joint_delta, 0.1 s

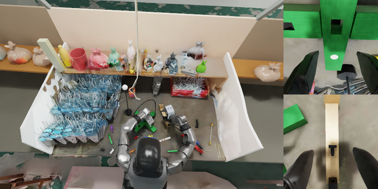R joints -74 -50 34 15 88 76 -22, 377 -132 79, 52 23 -82, 39 -92 -1, 55. L joints -96 24 -87 44 10 4 -79, 367 62 49, 18 19 -96, -75 66 0, 57. Camera -134 31 1120, 56 4 -83, 7 -100 1

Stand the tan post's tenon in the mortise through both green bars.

R504501502498499499501501 L493501501494500505499501
